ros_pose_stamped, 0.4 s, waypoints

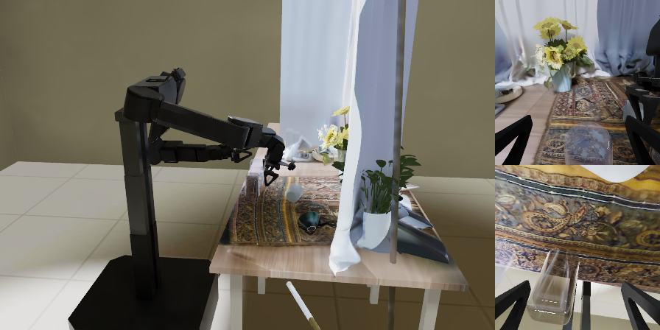R 463 50 96, -27 6 -96, 10 -99 -9, 96. L 372 215 174, 100 4 9, 5 -100 -5, 99. Camera 558 -1765 825, -9 93 -34, 100 10 0
right_pose: {position: {x: 0.4625, y: 0.0497, z: 0.0959}, orientation: {x: -0.988, y: -0.057, z: 0.136, w: 0.038}}
right_gripper: {position: 0.0961}
left_pose: {position: {x: 0.3720, y: 0.2146, z: 0.1743}, orientation: {x: -0.676, y: 0.001, z: -0.736, w: 0.034}}
left_gripper: {position: 0.0989}

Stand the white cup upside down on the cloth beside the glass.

right_pose: {position: {x: 0.4809, y: 0.0367, z: 0.0978}, orientation: {x: -0.974, y: -0.201, z: -0.023, w: 0.102}}
right_gripper: {position: 0.0959}
left_pose: {position: {x: 0.3721, y: 0.2147, z: 0.1739}, orientation: {x: -0.675, y: -0.001, z: -0.737, w: 0.035}}
left_gripper: {position: 0.0998}
